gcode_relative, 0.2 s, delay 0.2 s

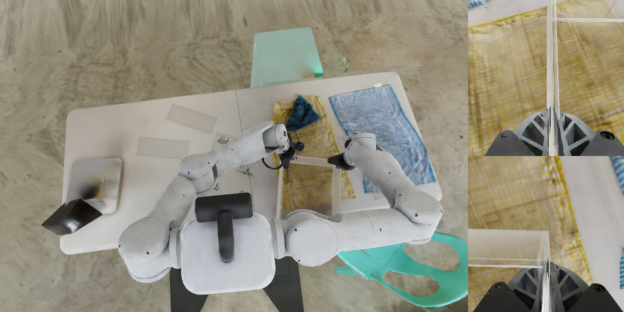R 289 -490 79, 4 0 -100, -19 -98 0, 3. L 347 -309 83, -8 -49 -87, -98 19 -2, 3. Camera -31 -19 1291, 32 -2 -95, -9 -100 -1

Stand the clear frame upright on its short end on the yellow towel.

T1 G91 G1 X2.4 Y0.2 Z17.5 A-0.4 B-1.2 C-0.1 S0.0
T2 G91 G1 X2.8 Y0.0 Z17.3 A-0.6 B-1.0 C-0.4 S0.0
